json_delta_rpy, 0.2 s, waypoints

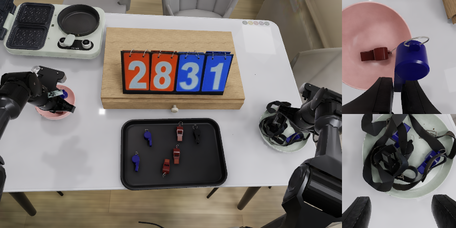R 337 -483 143, 22 -14 -97, -48 -88 2, 62. L 421 248 123, 28 -10 -95, -37 -93 -2, 7. Camera -9 -8 869, 47 -11 -88, -6 -99 10

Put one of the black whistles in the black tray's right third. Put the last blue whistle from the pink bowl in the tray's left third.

{"right": {"position": {"x": 7.2, "y": -35.2, "z": 6.9}, "rotation": {"roll": -0.6, "pitch": -3.1, "yaw": -4.0}, "grip": 0.78}, "left": {"position": {"x": 0.0, "y": 0.0, "z": 0.1}, "rotation": {"roll": 0.0, "pitch": -0.1, "yaw": 0.0}, "grip": 0.00}}
